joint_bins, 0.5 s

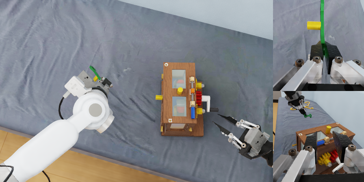R joints -25 26 -49 92 45 31 -24, 431 -87 286, 36 91 -20, 93 -33 17, 25. L joints 53 -49 3 -101 -107 -13 -60, 492 293 152, 55 13 -83, 76 -49 43, 5. Camera 85 59 1417, 31 9 -95, 27 -96 0

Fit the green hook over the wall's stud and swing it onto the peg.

126 144 131 107 172 134 95 66 122 125 117 113 98 140 120 0
